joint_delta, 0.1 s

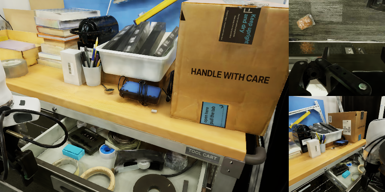R joints 12 -20 -4 -173 -2 154 0, 302 49 265, 0 2 -100, -17 99 2, 87. Camera 185 -377 679, 75 45 -48, 53 -84 4

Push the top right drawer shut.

R493605512549487560524501
